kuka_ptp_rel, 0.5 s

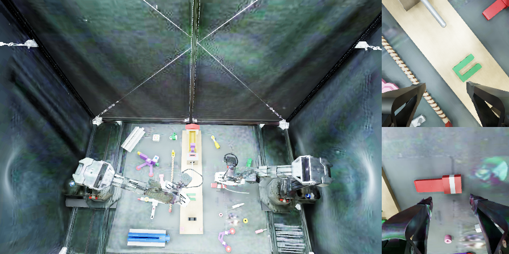R joints -10 -6 46 2 40 84, 37 -185 63, 0 12 -99, -6 -99 -12, 49. L joints -11 11 18 23 50 -77, -20 51 75, 25 -25 -94, -61 -79 4, 60. Camera -208 17 1216, 45 -1 -89, 2 -100 2

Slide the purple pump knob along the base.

R: PTP_REL {A1 0.02, A2 -1.29, A3 1.58, A4 0.20, A5 -1.68, A6 19.75}
R: GRIP(50.1)
